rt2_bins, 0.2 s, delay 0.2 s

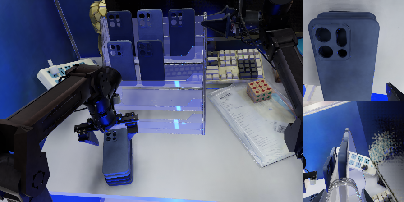R 578 -32 301, 6 100 5, 95 -5 -30, 41. L 312 233 106, -1 0 -100, 19 -98 0, 87. Camera -121 2 766, 65 15 -74, 9 -99 -12

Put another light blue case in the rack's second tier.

0 128 128 128 128 128 128 181 129 128 125 128 128 127 0
